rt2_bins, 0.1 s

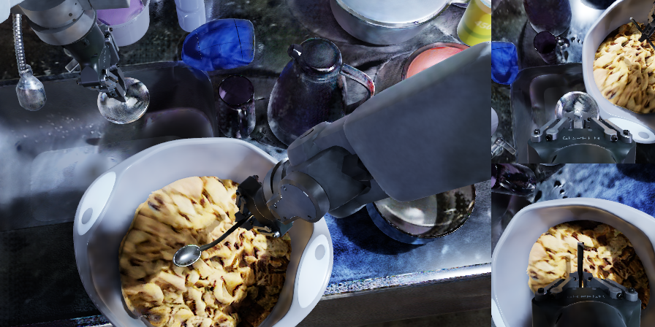R 341 -38 342, 12 32 -94, -78 -55 -29, 8. L 525 115 455, -1 -15 -99, -99 10 -1, 13. Camera 81 -11 1168, 40 -5 -92, -13 -99 0

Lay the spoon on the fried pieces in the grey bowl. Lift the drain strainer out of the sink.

0 127 130 125 128 129 128 255 128 128 128 128 128 128 255
